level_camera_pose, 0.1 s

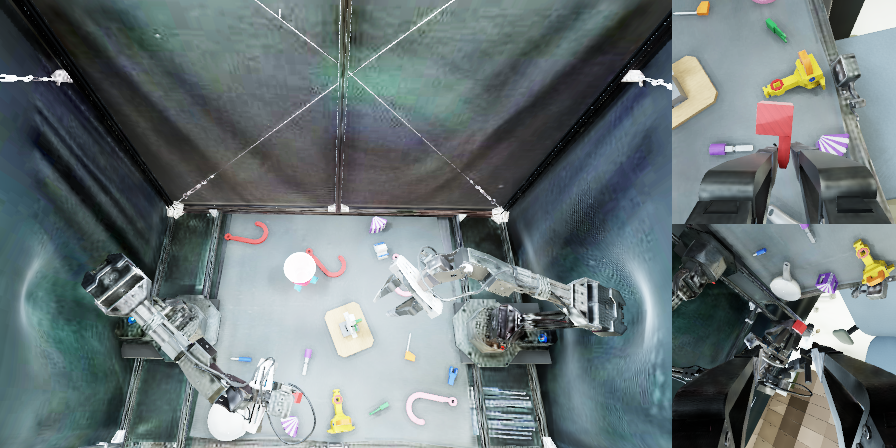R 123 875 214, -67 71 -23, 65 39 -65, 36. L -110 1026 24, 55 83 -6, -22 7 -97, 8. Camera 1240, 1 90 44, 100 -1 0
R531719303433571477565539435036 L473757256555583494478507403008

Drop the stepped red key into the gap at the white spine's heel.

R529712300431569477568550446037 L481745264564577498489507401000
